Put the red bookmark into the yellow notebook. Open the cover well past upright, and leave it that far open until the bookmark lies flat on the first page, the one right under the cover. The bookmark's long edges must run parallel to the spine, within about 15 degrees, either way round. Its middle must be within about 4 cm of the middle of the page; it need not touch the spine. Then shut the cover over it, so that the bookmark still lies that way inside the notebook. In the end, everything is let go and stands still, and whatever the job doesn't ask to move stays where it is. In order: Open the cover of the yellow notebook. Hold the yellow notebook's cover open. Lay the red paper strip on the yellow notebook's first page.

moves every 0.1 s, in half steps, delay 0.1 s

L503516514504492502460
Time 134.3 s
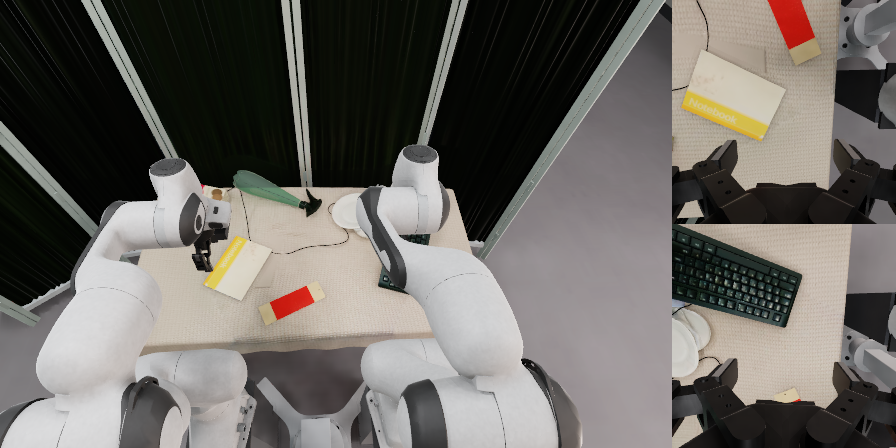C555 R544715384499600501503501400085e550632265 L420719374500600496506496400085e428631259

L506530528508484507460
L511550543511478509460
L513554547513476511460
L510540535511482509460
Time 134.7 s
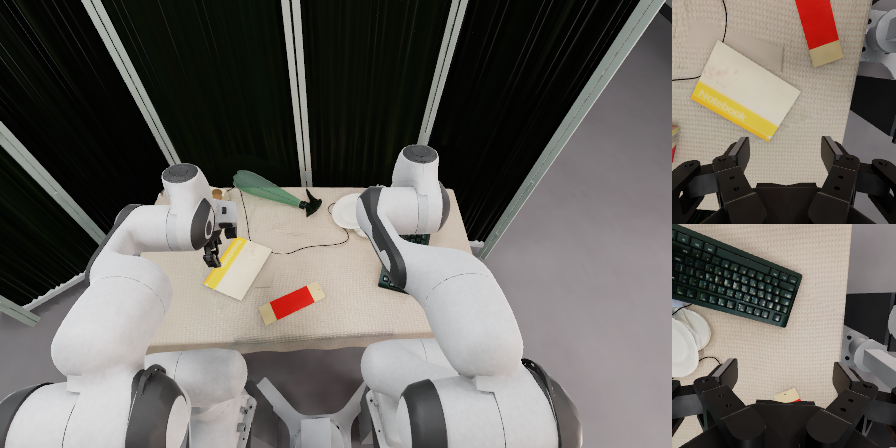C555 R544715384499600501503501400085e550632265 L422727382495600503521504402055e429629264

L508540533511482509467
L507544541513476509476
L508542535509482509485
L510546535509482509493
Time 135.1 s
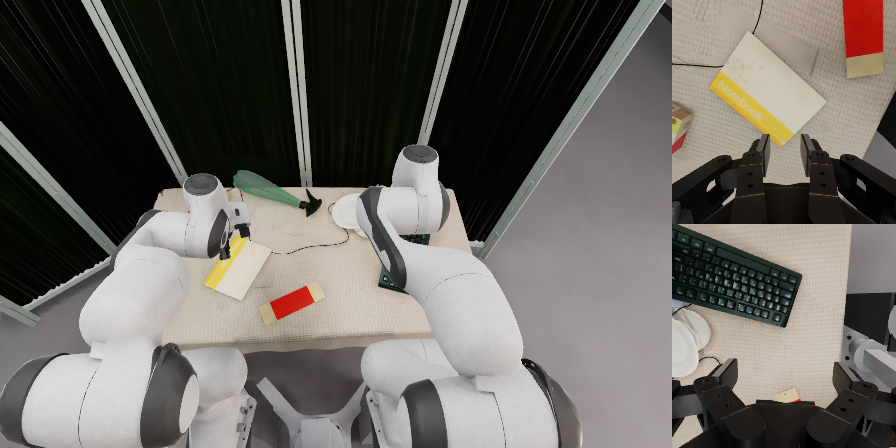C555 R544715384499600501503501400085e550632265 L424734388489599509532512406025e432627272

L507542539513476511500
L508538531509482509500
L512546527509482509500
L508544531515474511500
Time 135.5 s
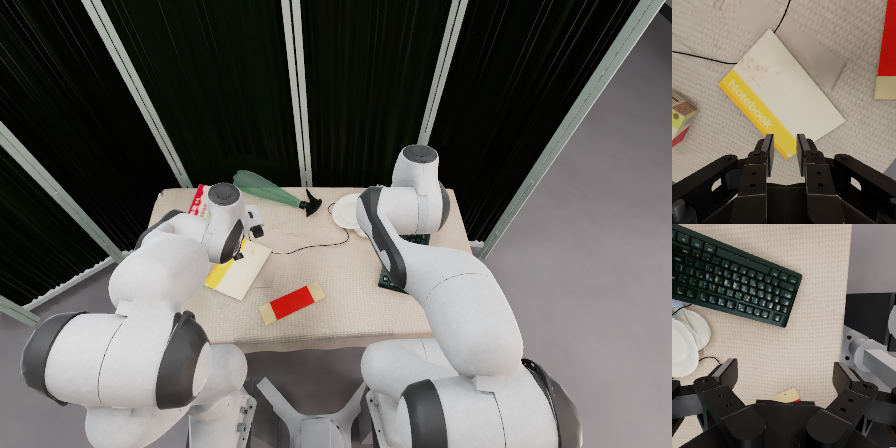C555 R544715384499600501503501400085e550632265 L426743394481597515546522414022e435625285

L516562529517470515500
L521570522517470511500
L513560517517470513500
L513558511517470513500
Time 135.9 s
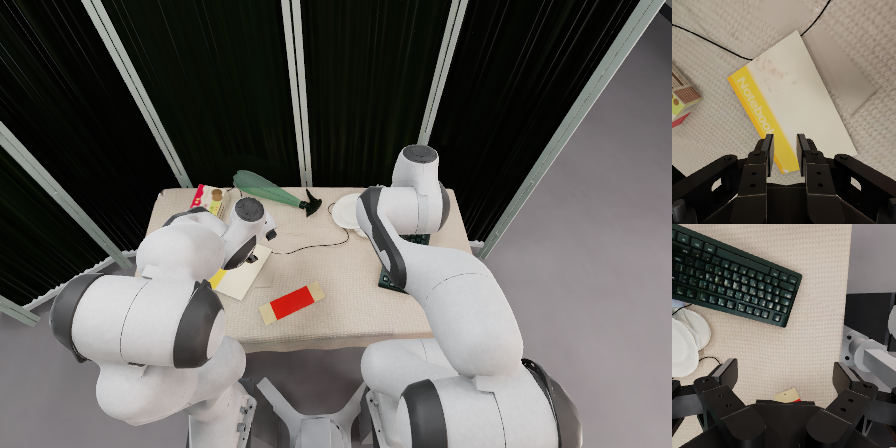C555 R544715384499600501503501400085e550632265 L429756398469593521561536430022e435625299

L518562503517470513500
L518562501519470513500
L516560497519472513500
L518552499517474511500e431524589
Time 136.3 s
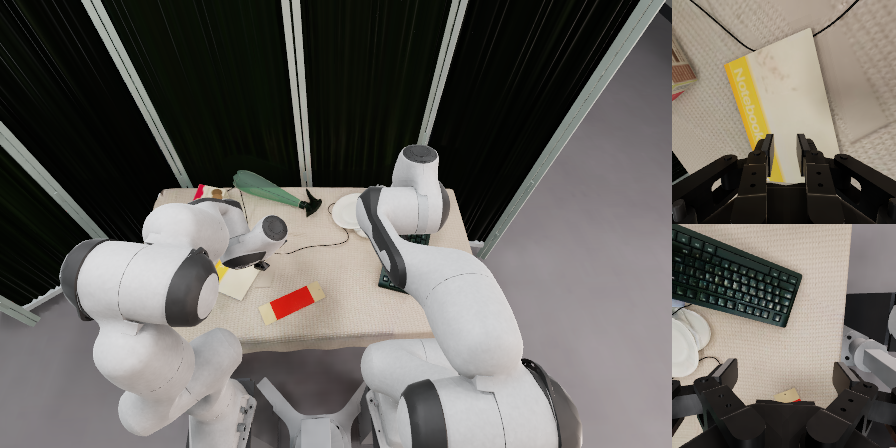C555 R544715384499600501503501400085e550632265 L432768397456587523570549448022e429627313

L514540501513480509500
L508518503506490504500
L504514502506492502500
L504516498506490502500
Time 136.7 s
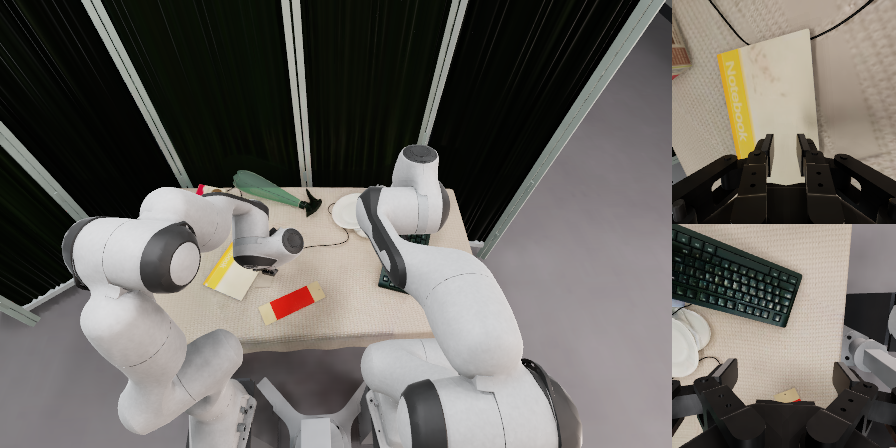C555 R544715384499600501503501400085e550632265 L434773397451584523573554459022e421630325

L506522496506492504500
L506518500504494504500
L502512502504494504500
L504514500504492502500
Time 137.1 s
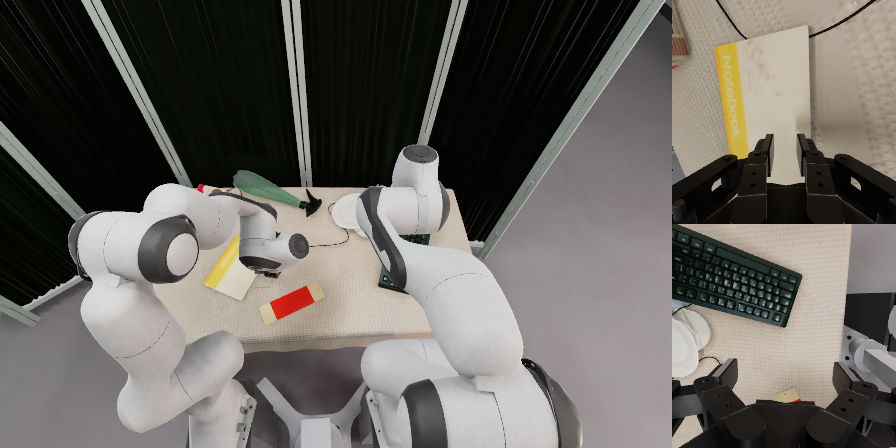C555 R544715384499600501503501400085e550632265 L435777396447582522574558465022e419633331

L506516500504492502500
L504512500504494502500
L502506502
hold
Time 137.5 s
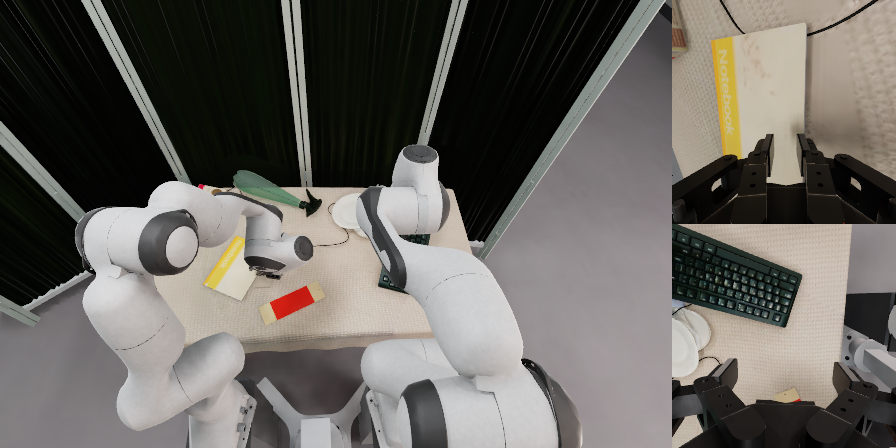C555 R544715384499600501503501400085e550632265 L436779395445580522574560470022e418635334

hold
hold
L502506500
L506510498
L508510497
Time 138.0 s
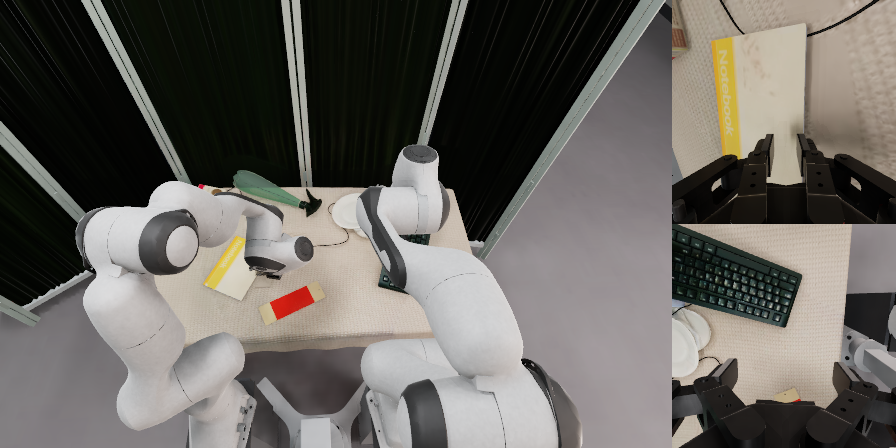C555 R544715384499600501503501400085e550632265 L436780395445580522574560470022e418635335

L504508500
L500500500
hold
hold
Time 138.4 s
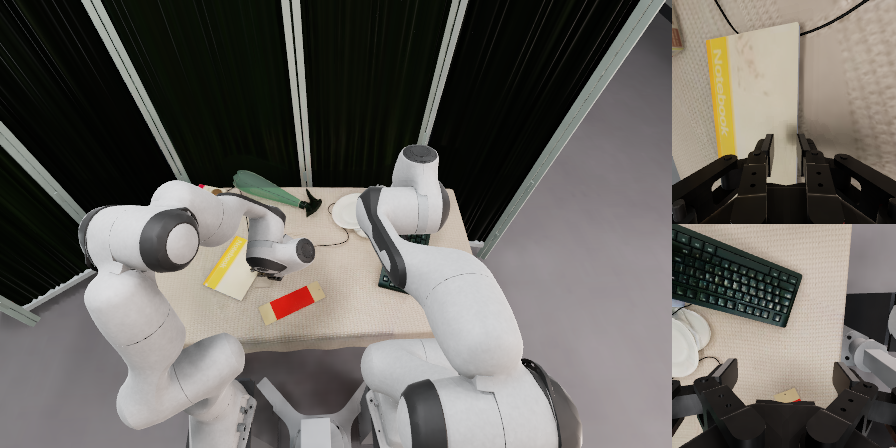C555 R544715384499600501503501400085e550632265 L437781395445580522574560470022e417636336

hold
L502502500
L502506500
L500508500
L500510500
L500508502
L502506502
L500506504
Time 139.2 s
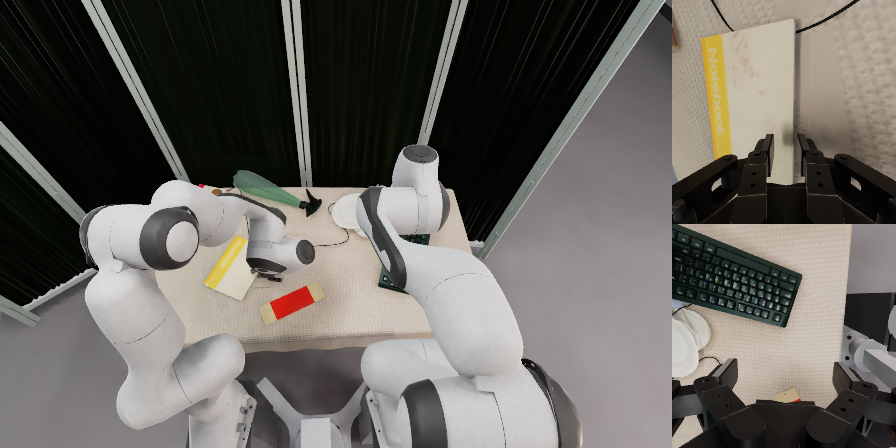C555 R544715384499600501503501400085e550632265 L437782395445580522574560470022e417637337

L500506502
L500508502
L500508502
L500506502
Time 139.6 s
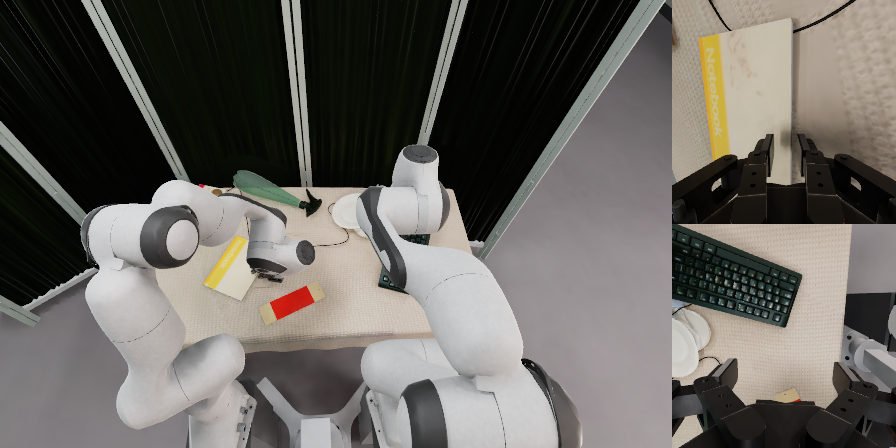C555 R544715384499600501503501400085e550632265 L437783395445580522574560470022e417638338

L500506502
L500500500
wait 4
L500498502
L498498502
L496498504
L492498503
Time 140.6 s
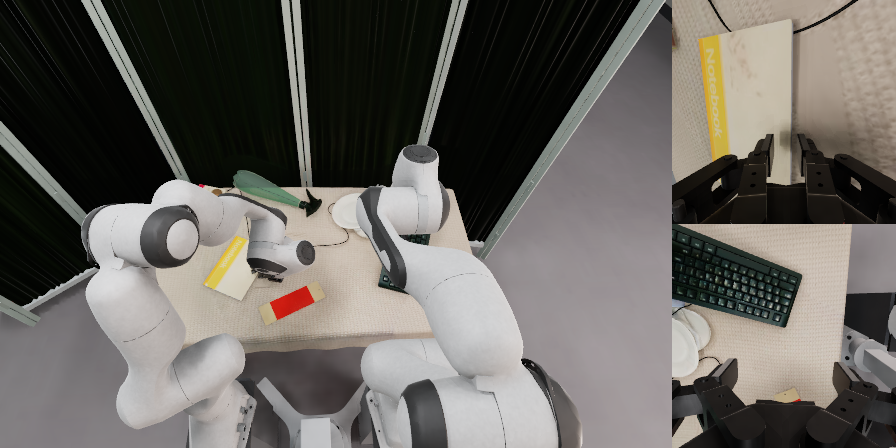C555 R544715384499600501503501400085e550632265 L436783395445580522574560470022e417638338

L492500505
L492500505
L496500504
hold
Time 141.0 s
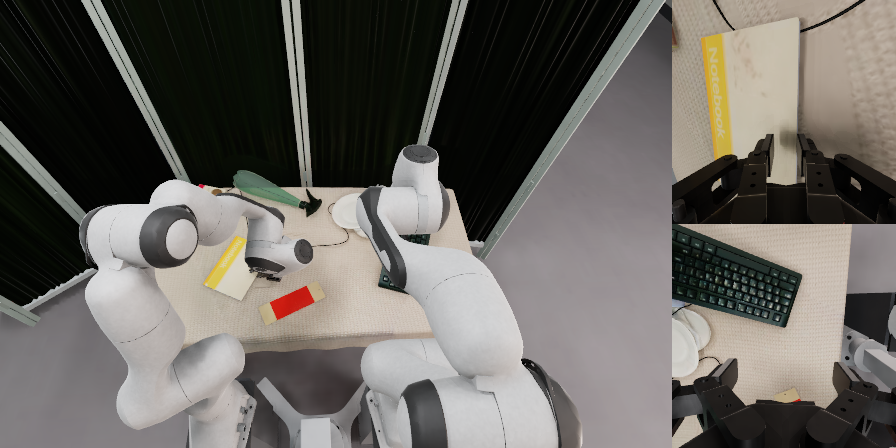C555 R544715384499600501503501400085e550632265 L435783396445580522575560470022e416638338

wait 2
L496498504
L492496503
L490492503
L492488501
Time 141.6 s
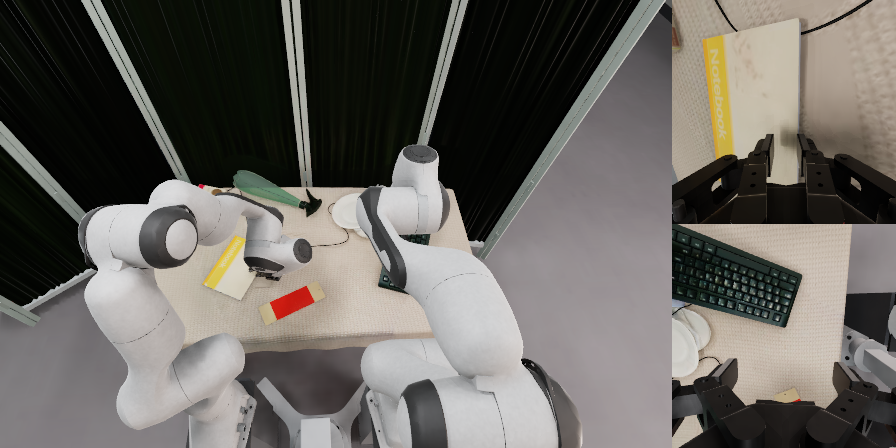C555 R544715384499600501503501400085e550632265 L434783396445580522574560470022e416637337

L492478501
L492470501
L488458503
L486454503
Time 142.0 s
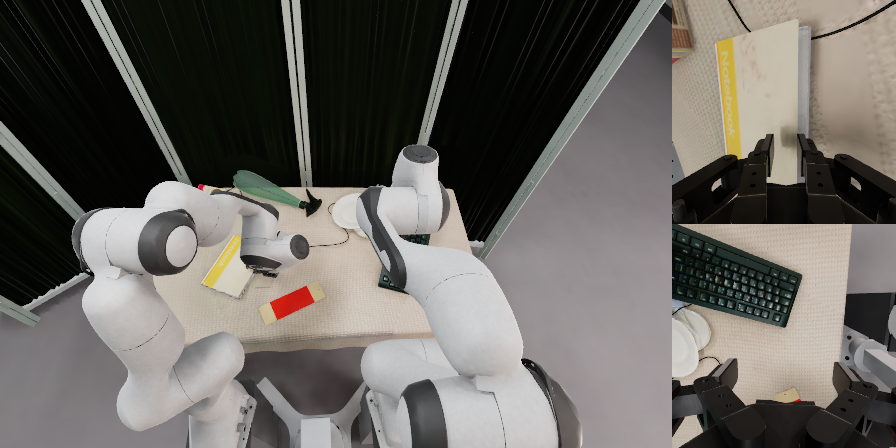C555 R544715384499600501503501400085e550632265 L432777398445580523574560470022e419633331

L482456503
L480462503
L488482499
L498494498
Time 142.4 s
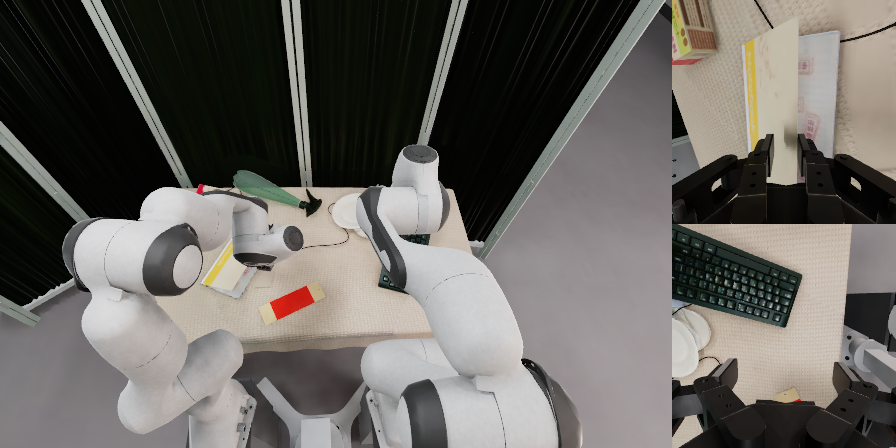C555 R544715384499600501503501400085e550632265 L428769399445580523574560470022e423629323

L504504496
hold
hold
hold
R484518501500510500460 L488484505497500492500
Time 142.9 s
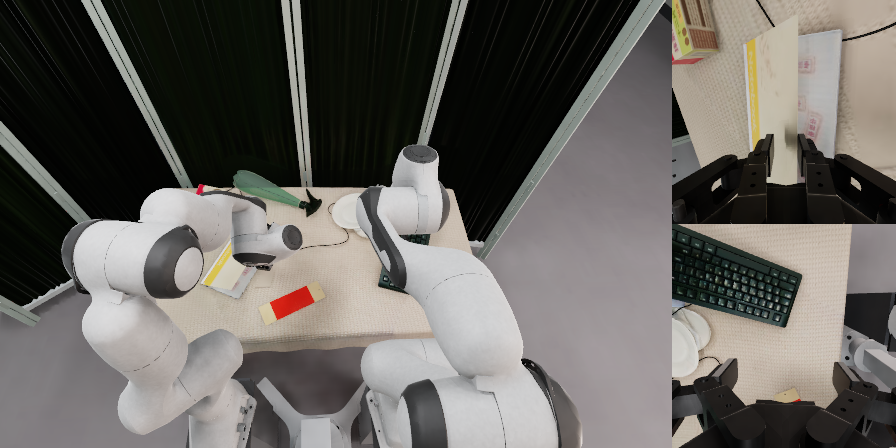C555 R544715384499600501503501400085e550631265 L429770398445580522574560470022e424628321

R470536500500518500460 L473466508493500483500
R454554501500522500460 L459456513490500475500
R452556503500526500460 L459464509488502473500
R460546503500522500462 L471478508488502475500
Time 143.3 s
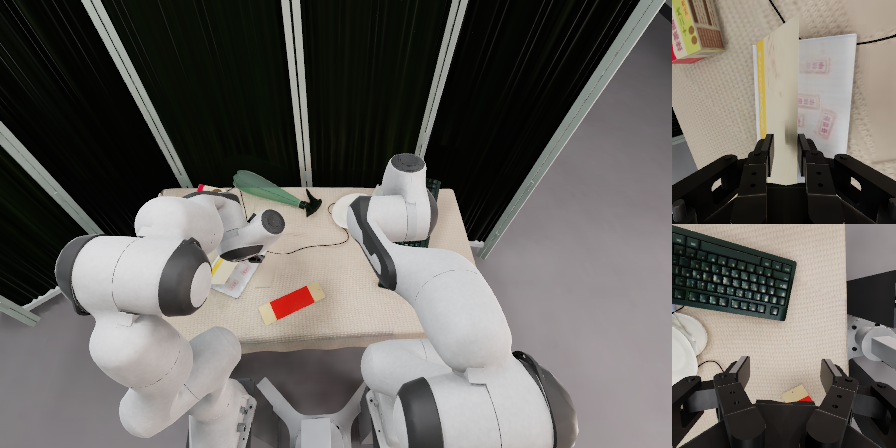C555 R537722383499600501489501401059e549631267 L423763401455588518581548467022e428626312

R460546501500522498471 L467478512490500477500
R456550501500526500480 L469478512490500475500
R458548501500522500489 L471480512492500477500
R458550503500522500500 L469482512490502477500
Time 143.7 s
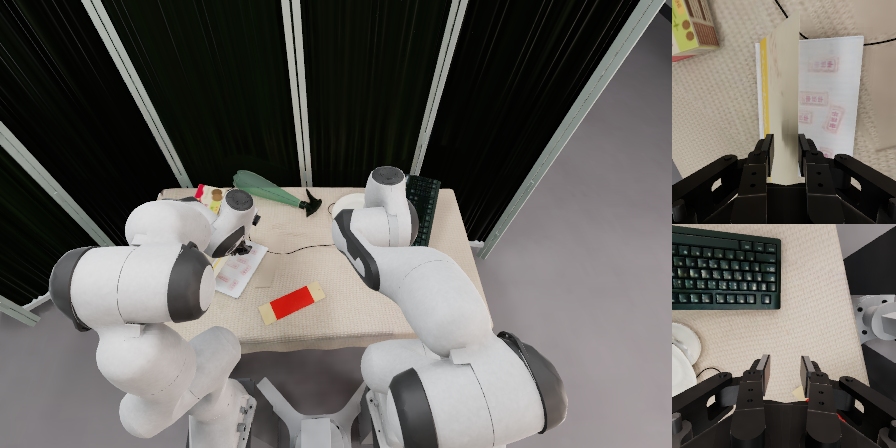C555 R529732383499600501472500404027e547629272 L416759403471595511588531464022e430625309

R458550503500526500500 L471484512490502475500
R458548501500522500500 L471484514490500475500
R458548501500522500500 L465488516490500475500
R456548501500526500500 L469492516488500473500
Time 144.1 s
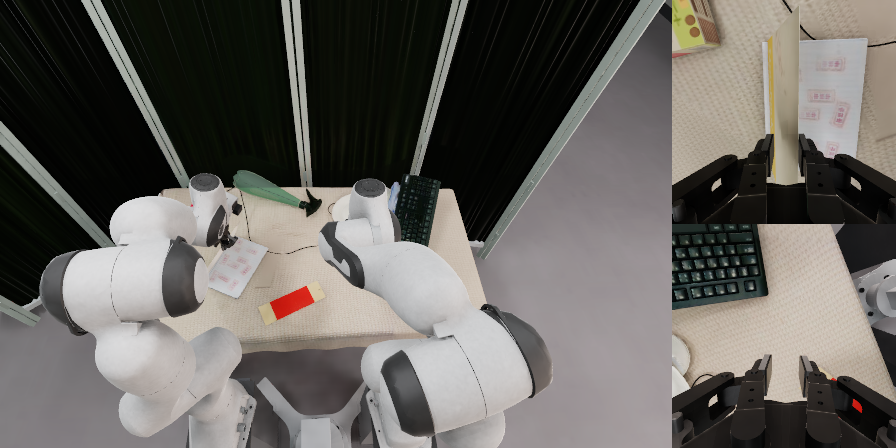C555 R520743384499600501454500411026e544626280 L409756406489599503592511462022e426625310

R458548501500522498500 L469492518492502475500
R458550503500522500500 L463494515492502477500
R460550503500526500500 L467498516490500475500
R460548501500522500500 L467498516490500475500
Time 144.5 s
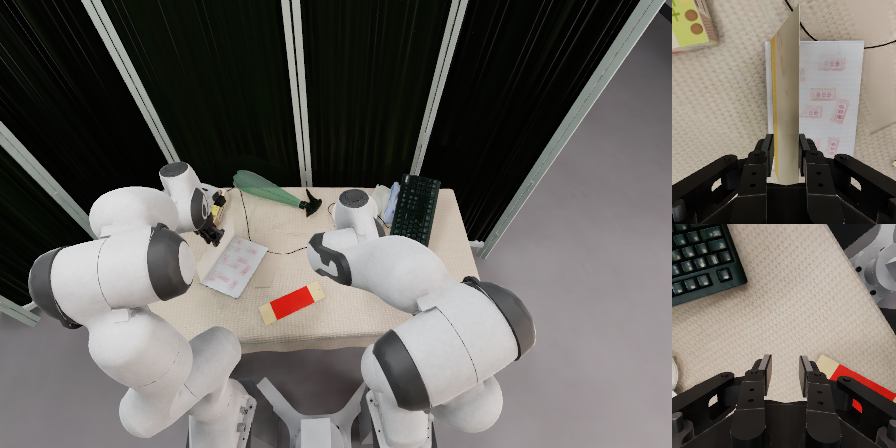C555 R512751384500600500440500420026e542625288 L403755409505600497592494462022e419627314

R458550501500522500500 L463500519492500475500
R460550503500524500500 L469502516490500475500
R460552503500520498500 L469502516492500477500
R460554503500520498500 L465506518492502477500
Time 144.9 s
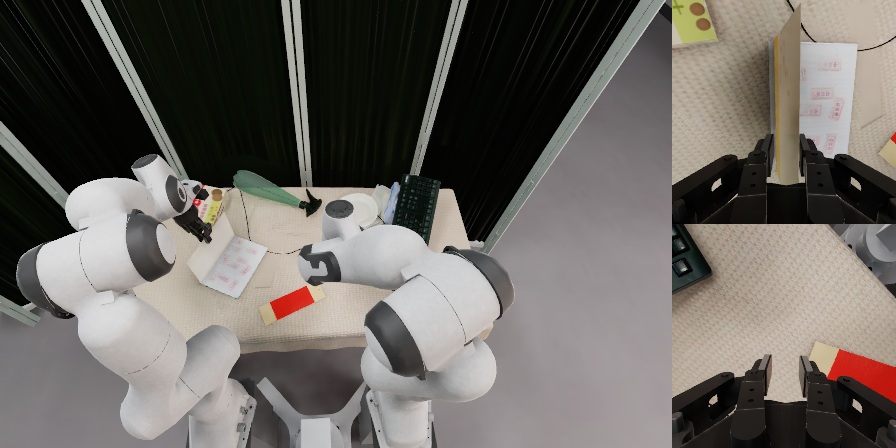C555 R502763383500600500426500432026e539625303 L394756412525596489589473464022e408631322

R464554503500522500500 L469510514492502477500
R464554503500520500500 L473510514490500477500
R478534504500512500500 L479506513495500488500
R484524503500508500500 L485504507497500490500
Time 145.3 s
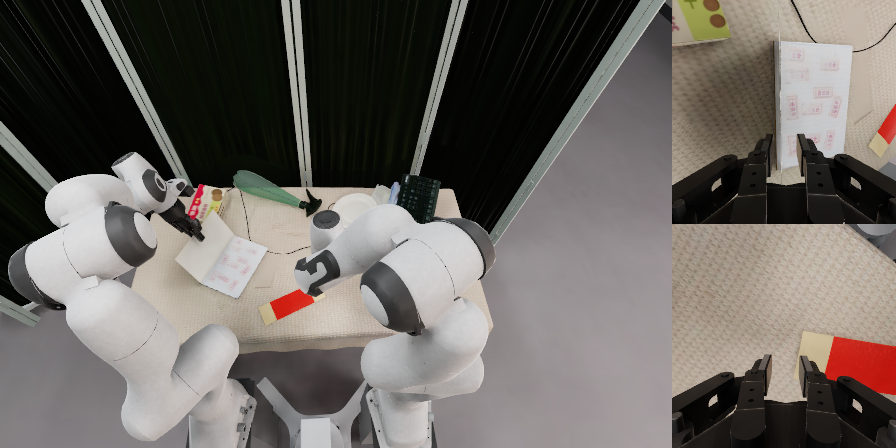C555 R496772383500600500418500442026e538626316 L389758414538591484585459466022e398636328

R484522501500510500500 L490502505497500492500
R480530499500510500500 L483506507495500488500
R484528503500508500500 L481508509497500490500
R492516505 L490504505498500494500e491512513
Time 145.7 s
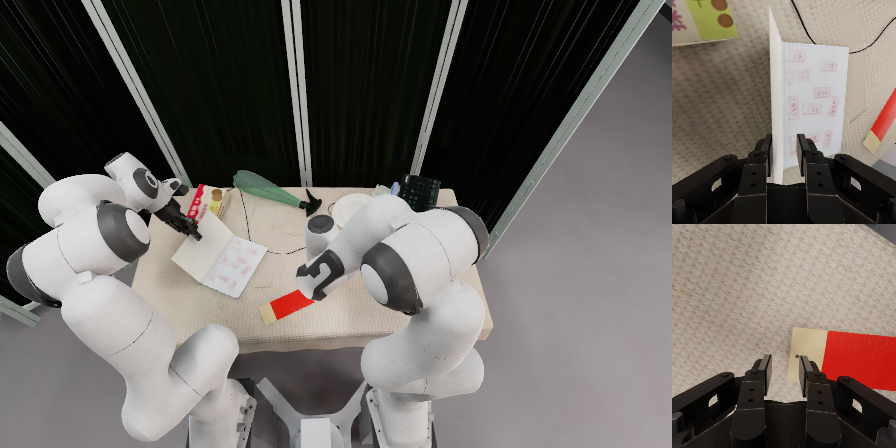C555 R493778384500600500414500449026e539628325 L386760416545587481581451467022e393640331

R490514501500504500500 L494500504498500496500e499506510
R488514499500506500500 L496500502
R492516499 L490502503498500496500
R492514501500504500500 L490504503498500494500
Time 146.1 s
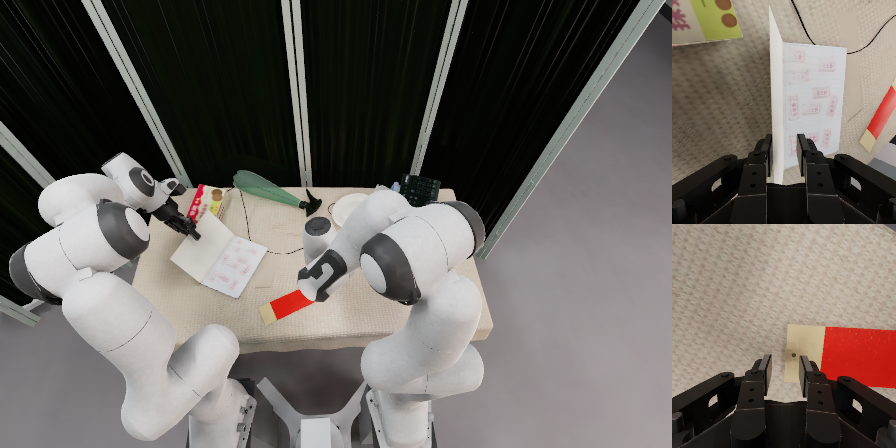C555 R491780384500600500413500451026e539630329 L385760416547586480580449468022e391642333

R492512501 L492504503498500494500
R494508502 L494502504
R498504500
hold
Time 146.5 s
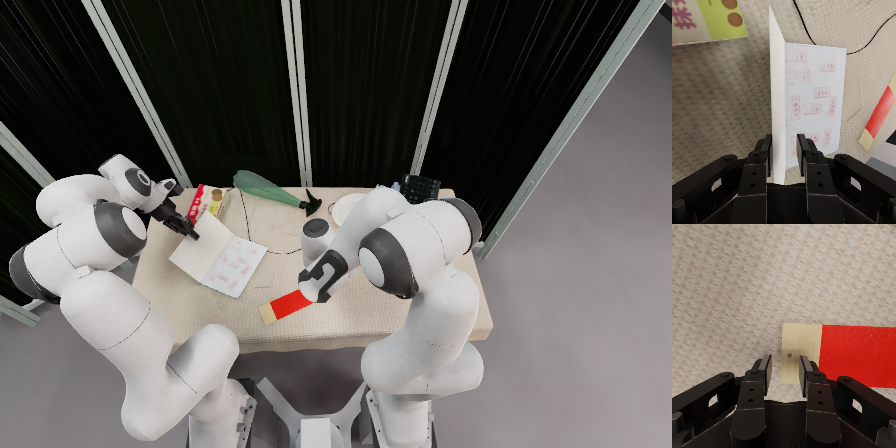C555 R490782384500600500412500453026e538631331 L384761416550584479578446468022e390644334

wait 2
R502506498500504500500
R506510498500506500500
R508514497500506500500
R504514498
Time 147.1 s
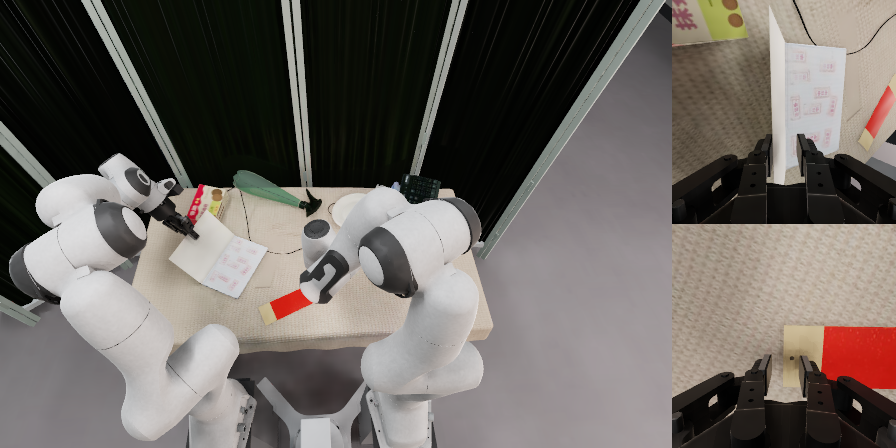C555 R491783383500600500410500456026e538631332 L384760417549584479578446468022e390644334

R500514500
R496512500e482504505
R498510502e480504501
R496510500
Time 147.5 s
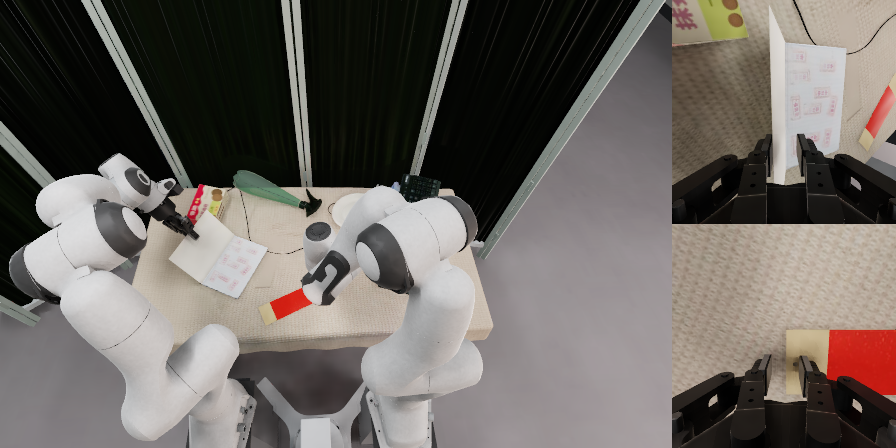C555 R492785383500600500410500456026e537632334 L384760417549584479578446468022e390644334

R500510500
R504514502
R500500500
hold
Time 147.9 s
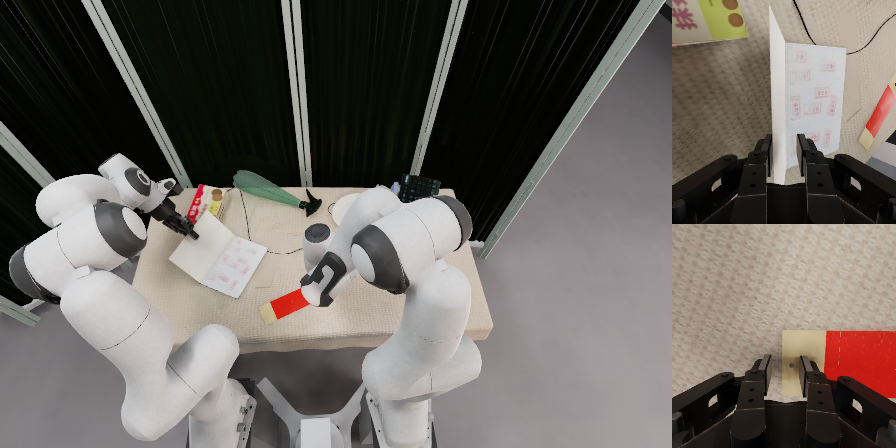C555 R491786383500600501410500456026e535632334 L384760417549584479578446468022e390644334

hold
hold
R500498500500500500474
R500498500500500500474
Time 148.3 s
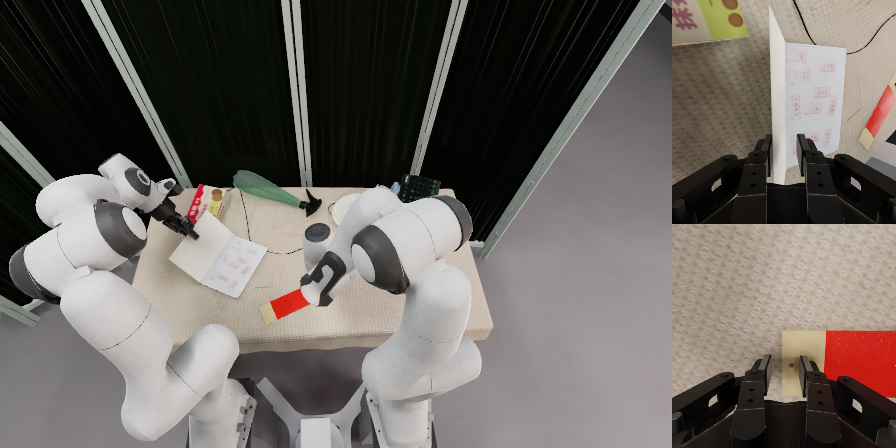C555 R491786383500600500410500456023e535632334 L384760416549584479578446468022e390644334

R502498498500500500477
R502500498500500500486
R500500498500500500491
R500500498500500500491
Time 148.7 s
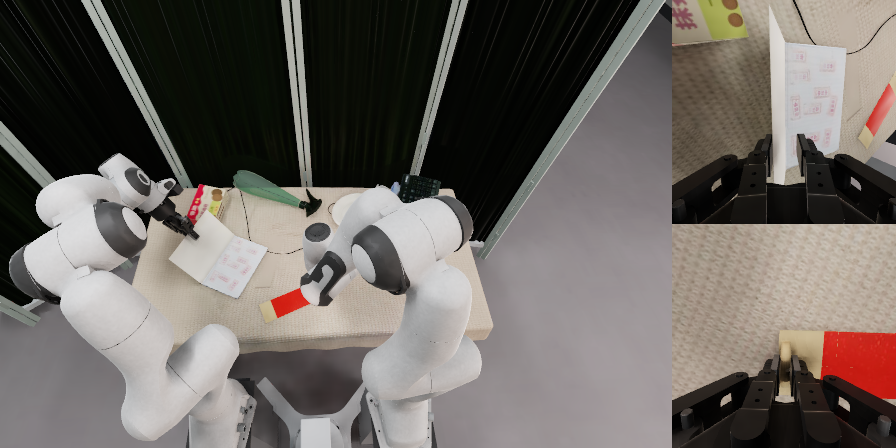C555 R491786383500600500410500456009e536632333 L384760416549584479578446468022e390644334

R500500498500500500491
hold
R492472497500498500491
R486446499500496500491
R476410498500490500491
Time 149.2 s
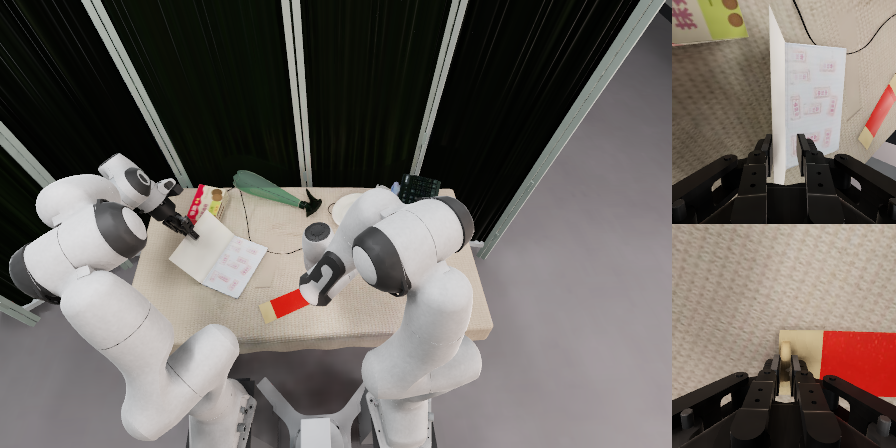C555 R490781383500600500411500455009e536630328 L384760416549584479578446468022e390644334

R468398496500488500491
R456394495500486500491
R450396496500482500491
R448400496498482500491
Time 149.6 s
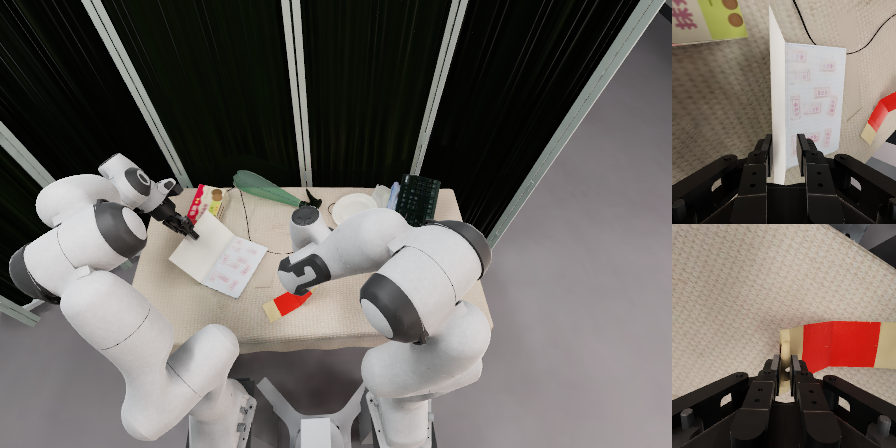C555 R481760382500600501417501445009e537625309 L384760416549584479578446468022e390644334

R450400494498482500491
R446402496498482500491
R442404494500482500491
R434420493498482500491
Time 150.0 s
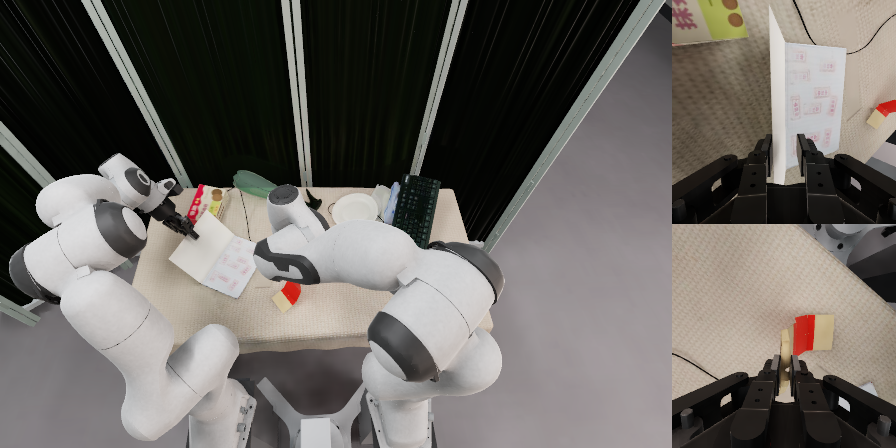C555 R470740381500600501425500434009e538624299 L384760416549584479578446468022e390644334

R428432495498482500491
R426458497498484500491
R428478499500488498491
R434490497500490498491
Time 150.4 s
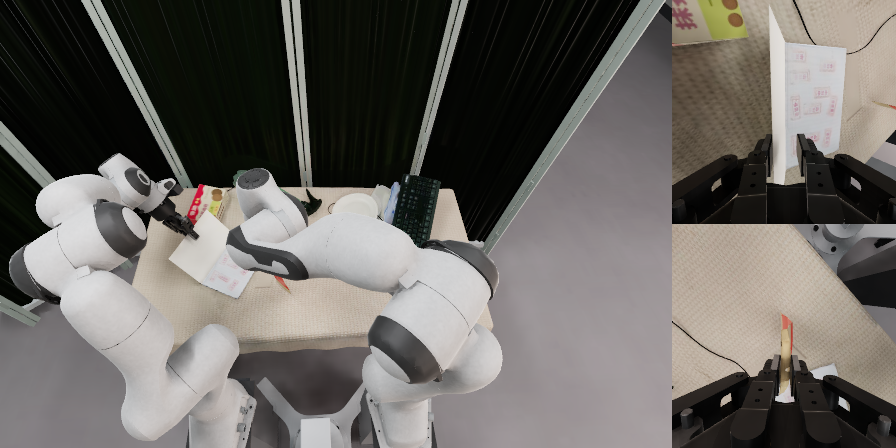C555 R457730380499600500433500426009e537624301 L384760416549584479578446468022e390644334

R430492497500488500491
R430490499500488500491
R428496499500490498491
R452498499500494498491
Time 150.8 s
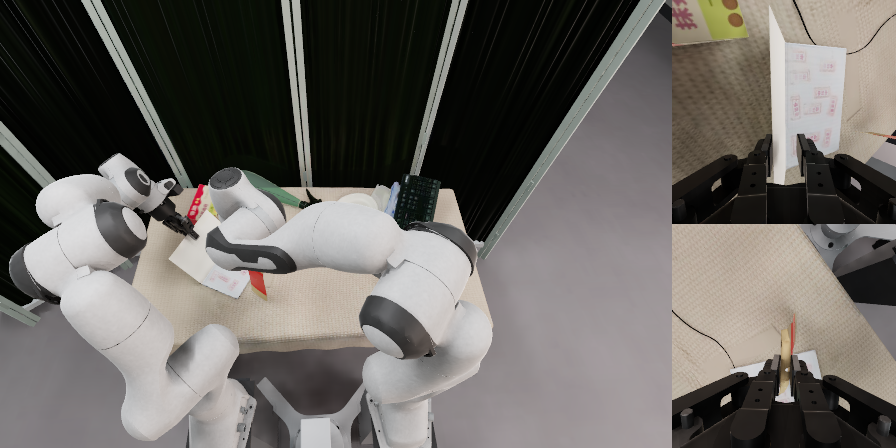C555 R441729378500600500440500420009e533626310 L384760416549584479578446468022e390644334

R452496501500492500491
R444494500502490500491
R422496496500488500491
R450498498500494498491
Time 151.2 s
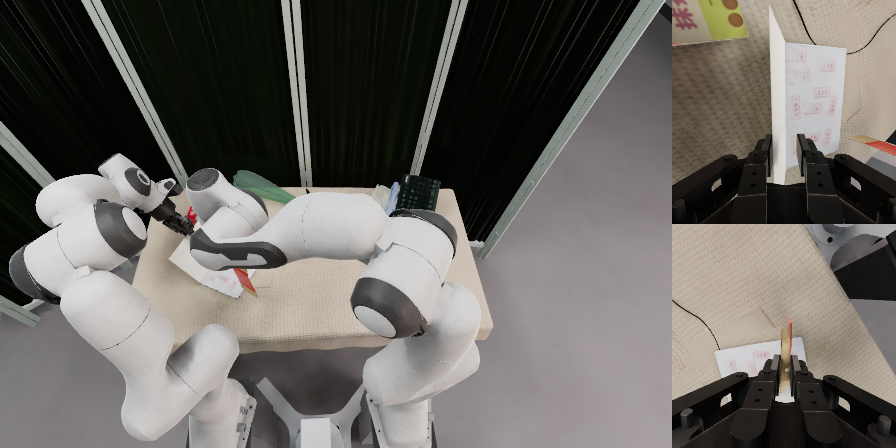C555 R431728377499600500445500416009e530628317 L384760416549584479578446468022e390644334

R455498507500494498491
R444496504502490500491
R424498501500488500491
R438502520500488498491
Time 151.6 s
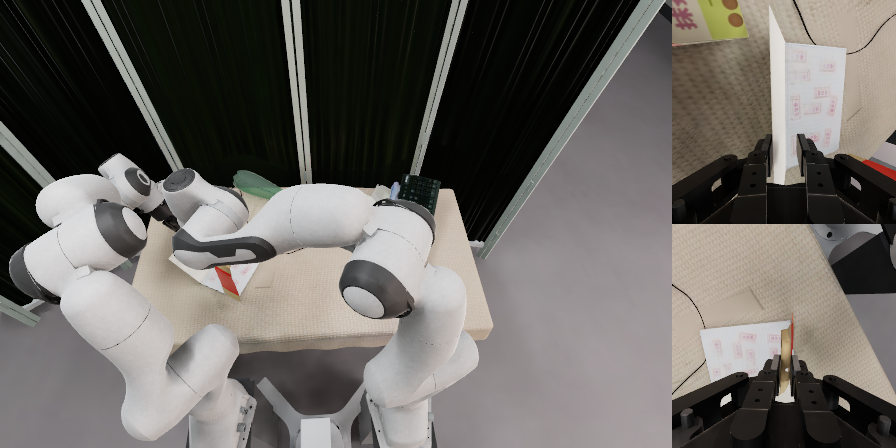C555 R419728376499600500451500413009e524632326 L384760416549584479578446468022e390644334

R449502536500486498491
R476510556500488500491
R499518568500490500491
R512514557502494500491
